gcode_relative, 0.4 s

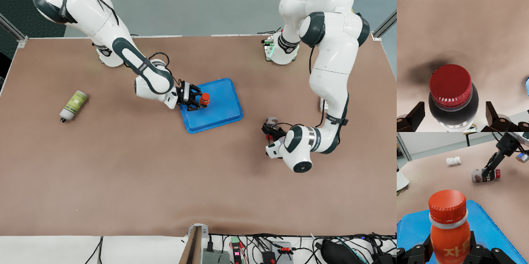R 368 46 121, -5 87 -48, 98 -6 -21, 50. L 480 405 35, -74 -4 -67, -19 -95 26, 86. Camera 864 33 1038, -33 -2 -94, 0 100 -2

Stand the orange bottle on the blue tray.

T1 G91 G1 X-0.2 Y0.1 Z-0.2 A0.0 B0.0 C0.0 S9.9
T2 G91 G1 X-0.1 Y0.0 Z0.5 A0.0 B0.0 C0.0 S85.9
